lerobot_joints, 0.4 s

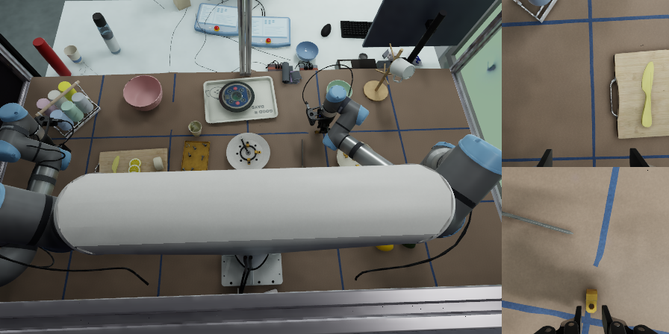R joints 52 -62 77 -73 123 -52, 597 -380 35, 0 0 -100, 98 19 0, 28. L joints -87 -80 -104 -80 -135 4, 390 809 215, -13 2 -99, -4 -100 -2, 88. Camera -165 23 1438, 37 -2 -93, -4 -100 1
{"right_j1.pos": 52.0, "right_j2.pos": -62.5, "right_j3.pos": 77.3, "right_j4.pos": -72.7, "right_j5.pos": 123.5, "right_j6.pos": -52.5, "right_grip.pos": 32, "left_j1.pos": -86.7, "left_j2.pos": -80.3, "left_j3.pos": -104.0, "left_j4.pos": -80.3, "left_j5.pos": -135.2, "left_j6.pos": 4.0, "left_grip.pos": 100}

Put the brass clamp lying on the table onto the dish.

{"right_j1.pos": 51.4, "right_j2.pos": -62.1, "right_j3.pos": 76.1, "right_j4.pos": -71.6, "right_j5.pos": 123.1, "right_j6.pos": -51.5, "right_grip.pos": 32, "left_j1.pos": -86.7, "left_j2.pos": -80.3, "left_j3.pos": -104.0, "left_j4.pos": -80.3, "left_j5.pos": -135.2, "left_j6.pos": 4.0, "left_grip.pos": 100}
